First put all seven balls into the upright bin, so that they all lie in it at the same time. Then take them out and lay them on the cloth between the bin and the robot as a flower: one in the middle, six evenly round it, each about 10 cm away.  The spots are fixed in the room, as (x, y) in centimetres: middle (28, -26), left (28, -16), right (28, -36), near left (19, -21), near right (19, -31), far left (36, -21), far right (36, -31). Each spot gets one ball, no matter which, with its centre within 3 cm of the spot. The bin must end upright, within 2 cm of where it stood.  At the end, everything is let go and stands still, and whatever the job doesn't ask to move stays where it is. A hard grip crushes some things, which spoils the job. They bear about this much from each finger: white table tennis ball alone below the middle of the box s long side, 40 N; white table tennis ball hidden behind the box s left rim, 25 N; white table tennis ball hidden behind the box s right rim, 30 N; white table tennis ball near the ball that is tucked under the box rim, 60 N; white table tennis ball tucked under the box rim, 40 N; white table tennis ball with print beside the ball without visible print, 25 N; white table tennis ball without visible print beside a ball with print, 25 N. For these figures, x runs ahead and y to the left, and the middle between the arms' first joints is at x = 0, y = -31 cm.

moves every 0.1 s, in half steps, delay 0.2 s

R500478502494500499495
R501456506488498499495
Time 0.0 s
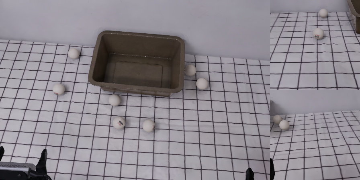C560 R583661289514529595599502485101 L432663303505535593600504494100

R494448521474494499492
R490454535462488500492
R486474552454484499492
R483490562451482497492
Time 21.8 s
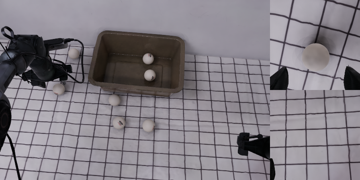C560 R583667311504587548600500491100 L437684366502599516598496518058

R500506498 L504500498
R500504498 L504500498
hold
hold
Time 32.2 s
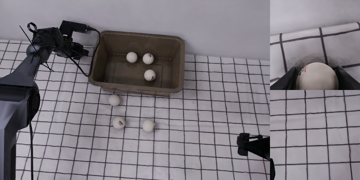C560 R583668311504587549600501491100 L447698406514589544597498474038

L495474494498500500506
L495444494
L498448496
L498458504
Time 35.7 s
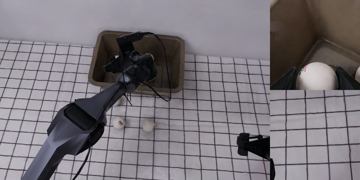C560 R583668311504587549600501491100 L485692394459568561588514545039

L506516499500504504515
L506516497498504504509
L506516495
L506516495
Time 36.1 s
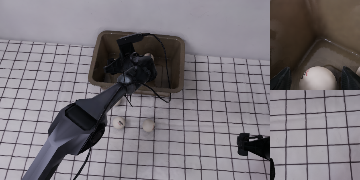C560 R583668311504587549600501491100 L485693394459567562588513545052

L506514497
L511488491498504500500
L514460484496506498500
L526420465489512493500
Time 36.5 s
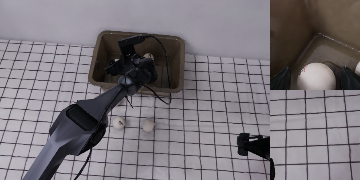C560 R583668311504587549600501491100 L485695394459567562589515544052

L537386450481518490500
L539376413464536488506
L535380379450550487506
L515424347438562489500
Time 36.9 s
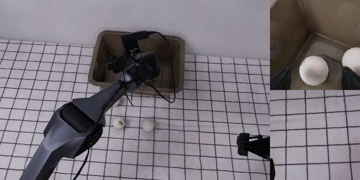C560 R583668311504587549600501491100 L491680387468574560594514532055

L501464329432570489500
L488514320434572487500
L483542325438568483500
L482556351450554481500
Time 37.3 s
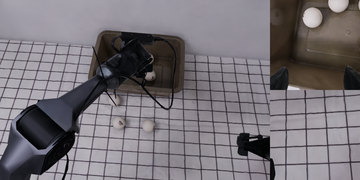C560 R583668311504587549600501491100 L492671360490593536599514491058

L486560375460540484500
L493552420475524489500
L501544452485514492500
L506522481493506493500
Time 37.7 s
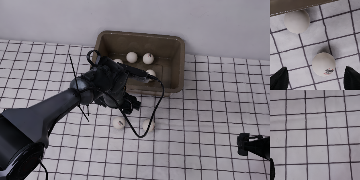C560 R583668311504587549600501491100 L488680339501599513594503465058

L506506495499502492500
L506498501499498494500
L504496502
L504494502
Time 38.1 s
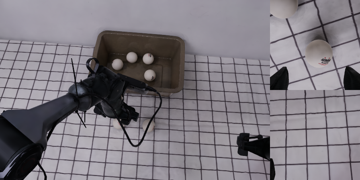C560 R583668311504587549600501491100 L488685335504600508592500461058

L502496500
L502496502
L502496502
L502496502
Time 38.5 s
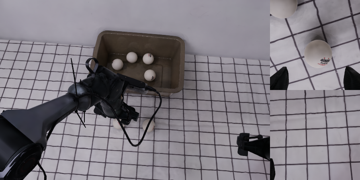C560 R583668311504587549600501491100 L488685334505600508592499462058

L502496502
L502496502
hold
hold
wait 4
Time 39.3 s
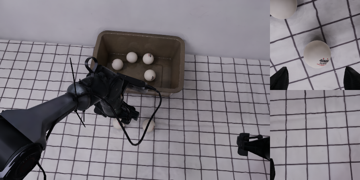C560 R583668311504587549600501491100 L488684335505600508593498462058

L502528502
L506554503502502500500
L507572505
L504580502
L502566498498502502495
L502552496498502502495
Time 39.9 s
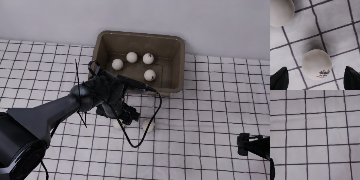C560 R583668311504587549600501491100 L489692336507599509593498462058

L500532496498500502492
L497516494496500502492
L497512492496500502492
L497510492496500502492
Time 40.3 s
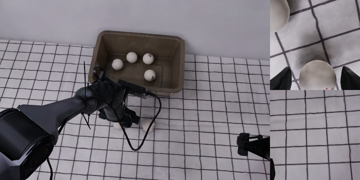C560 R583668311504587549600501491100 L489696337507599510593498462050

L497510492496500502492
L497510492496500502492
L497510492496500502492
L497510492496500502492
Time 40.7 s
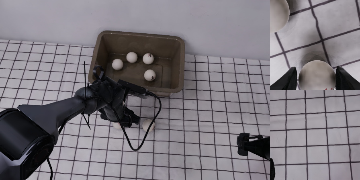C560 R583668311504587549600501491100 L490696337507599510593498462039

L497510492498500502495
L497510494498500502495
L497484494498500502506
L497458494
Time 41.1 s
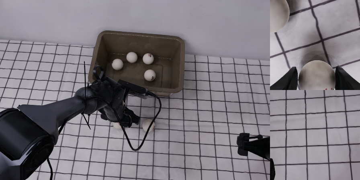C560 R583668311504587549600501491100 L490696337507599510593498462038

L498460496
L500466500
L502478504
L503484506
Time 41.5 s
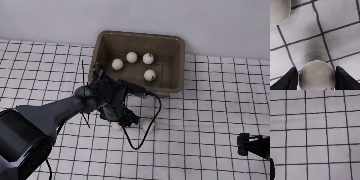C560 R583668311504587549600501491100 L489694336505600507593498462038

L503484506
L505484508
L503488506
L502492504
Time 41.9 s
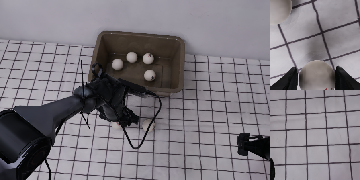C560 R583668311504587549600501491100 L489693336505600507592498462038

L500496502
hold
hold
hold
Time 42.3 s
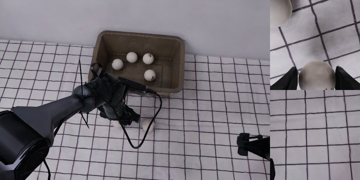C560 R583668311504587549600501491100 L489691336506599509593498462038

L500470504504502496500
L501440508507502491500
L518404536514506482500
L535384563522510477500
L554392593525516473500
L566410609527520471500
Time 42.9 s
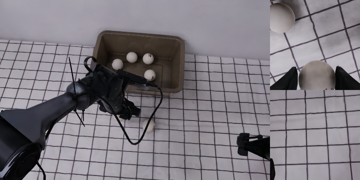C560 R583668311504587549600501491100 L491681339511598514592495460038

L576440622527524473500
L581468628527526475500
L587500629530528477500
L591516633532528476500
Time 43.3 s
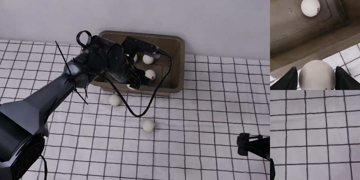C560 R583668311504587549600501491100 L504665361531591529584488447038

L588550625532524478500
L583574616530522483500
L568596587525516487500
L555606562519512492500
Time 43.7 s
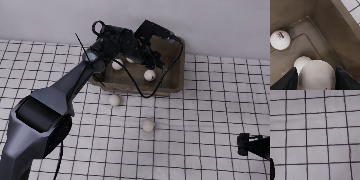C560 R583668311504587549600501491100 L519672380546581537574489433038

L536596538511506495500
L525580525508504497500
L516556514506502497500
L511538513506500497500
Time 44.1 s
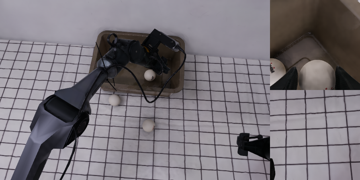C560 R583668311504587549600501491100 L525689387549578539570492429038

L507522511
L505516508
L505510506502500498514
L504508504502500498513
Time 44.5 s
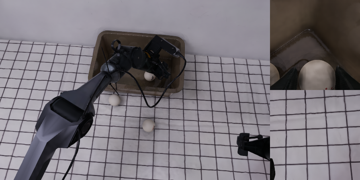C560 R583668311504587549600501491100 L526694388549578540570493429038

L504508504502500498508
L502506504
L502506504
L502506504
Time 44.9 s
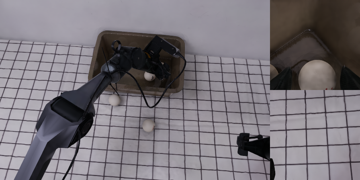C560 R583668311504587549600501491100 L526694388549578540570493429050

L487490495498494500500
L472474485494490503500
L452440463491480509500
L440410450491470511500
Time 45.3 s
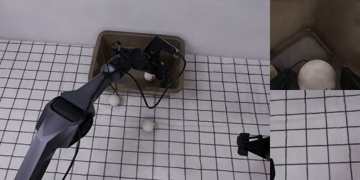C560 R583668311504587549600501491100 L525695387548578539571492430050

L423396436494456515507
L413400423496448517507
L406422412502444516500
L404440410506444513500
